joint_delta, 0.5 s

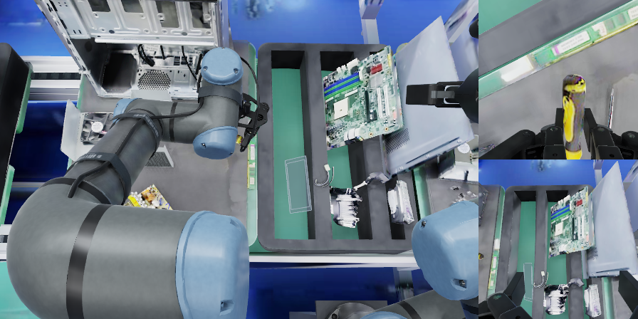R joints -73 -54 -111 -77 83 15, 373 -288 435, 48 1 -88, 0 -100 -2, 88. L joints -95 -106 -119 -45 90 111, 479 53 46, 0 -1 -100, -89 45 0, 21. Camera 73 22 985, 34 0 -94, 0 -100 0

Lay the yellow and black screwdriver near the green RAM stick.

L480623363512501777480
